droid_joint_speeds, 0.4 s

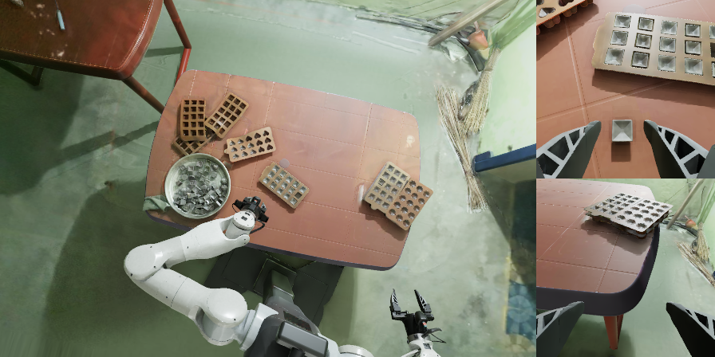R joints -129 -76 150 -122 6 29 72, 249 -409 103, 75 29 -59, 37 -93 1, 82. L joints 54 -5 -27 -132 -108 28 47, 358 262 59, 50 -6 -86, -12 -99 0, 43. Camera 294 185 1318, 14 6 -99, 39 -92 0

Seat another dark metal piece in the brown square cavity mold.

[0.00, 0.00, 0.00, 0.00, 0.00, 0.00, 0.00, 0.00, 0.09, -0.13, 0.10, 0.13, 0.18, -0.10, -0.03, 0.47]
